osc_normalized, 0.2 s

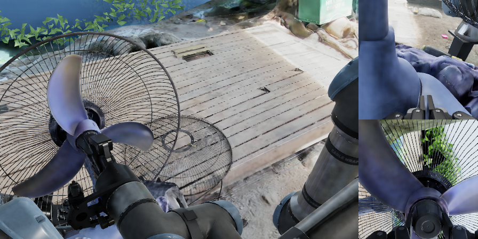R 420 60 547, 99 0 -12, 12 -12 99, 41. L 477 98 208, -38 -80 -47, -93 31 21, 7. Camera -86 167 1065, 62 -39 -67, -53 -84 0

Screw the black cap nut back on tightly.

[0.000, 0.000, 0.000, 0.239, -0.003, -0.028, 0.97, 0.002, 0.000, 0.001, -0.002, -0.001, 0.003, 0.86]
